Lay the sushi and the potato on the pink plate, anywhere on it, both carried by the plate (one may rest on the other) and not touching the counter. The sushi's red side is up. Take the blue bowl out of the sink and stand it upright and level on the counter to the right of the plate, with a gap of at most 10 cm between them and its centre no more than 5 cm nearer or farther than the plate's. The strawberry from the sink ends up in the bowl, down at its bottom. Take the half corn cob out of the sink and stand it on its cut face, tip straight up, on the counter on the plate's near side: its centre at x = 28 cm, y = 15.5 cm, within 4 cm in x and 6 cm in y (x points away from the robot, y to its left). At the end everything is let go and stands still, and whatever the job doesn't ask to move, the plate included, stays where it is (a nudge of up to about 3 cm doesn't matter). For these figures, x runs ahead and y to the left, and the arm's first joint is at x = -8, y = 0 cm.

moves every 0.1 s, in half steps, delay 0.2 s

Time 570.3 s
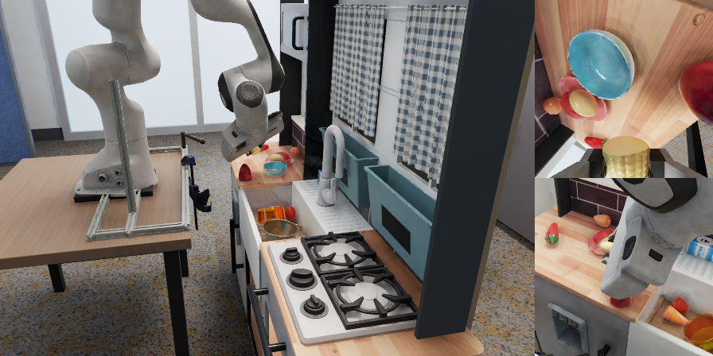C523 R489607558501573568417538459029e437466519

R493516565535542523500
R493518565535540523500
R493520565535540521500
R493522565537540521500
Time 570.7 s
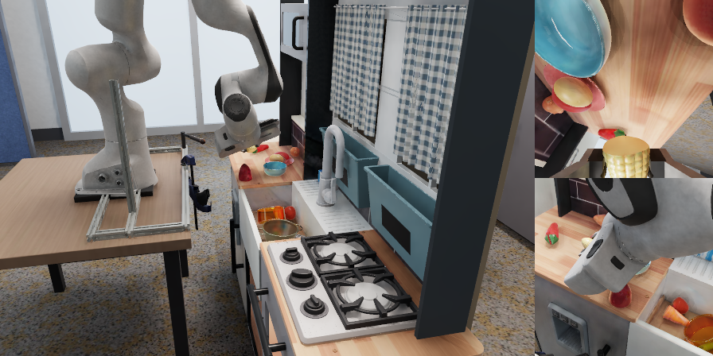C523 R485609569509561579406531487030e442469516

R493524565537540521500
R494526560537538521500
R499522545528528515500
R504528532520518510500
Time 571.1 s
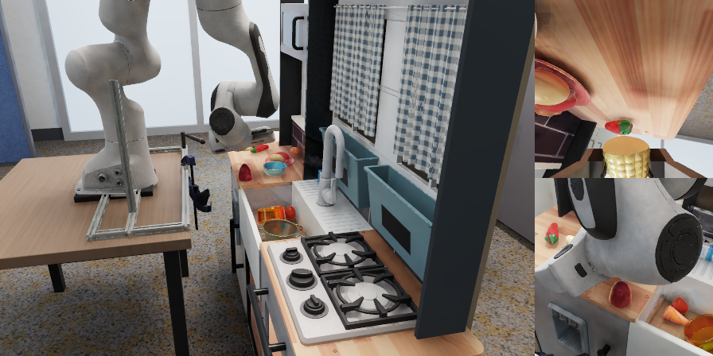C523 R483611578520550584403522510030e448475511

R513532522516512507500
R518534517513510503500
R519536514511510504500
R517534515509508502500
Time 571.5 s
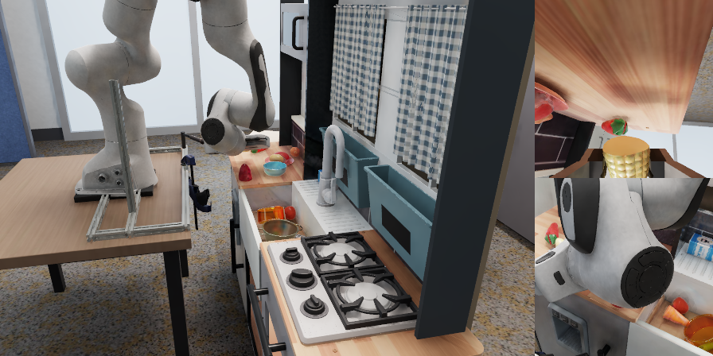C523 R480614582524544586403515520030e454481506

R515532515509508502500
R515532515509506502500
R513530516507506503500
R515528515507504503500
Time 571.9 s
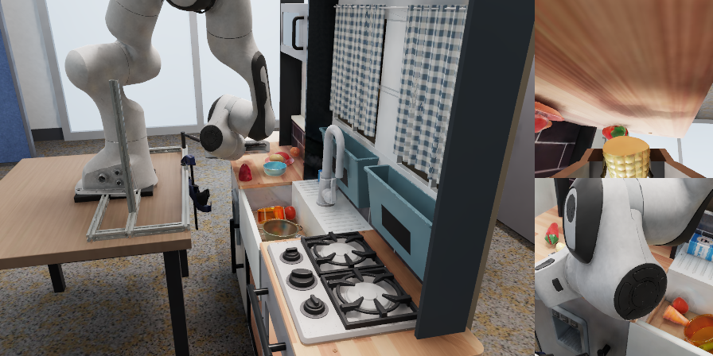C523 R481617583527543586404514523030e458486503

R515522513507504503500
R515518511506504501500
R514514509
R514512507
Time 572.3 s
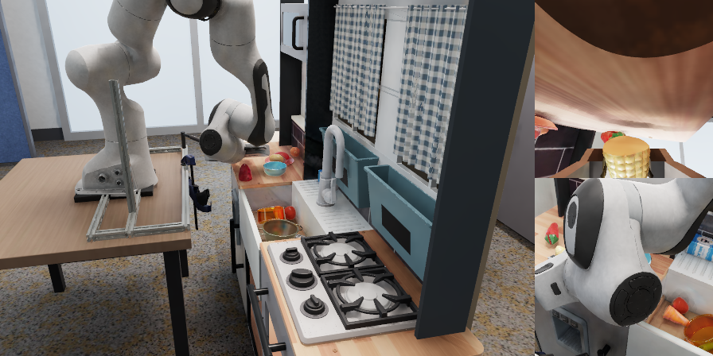C523 R481620584528542587404513524030e460489502

R514512507
R516510507
R514510507
R509508504
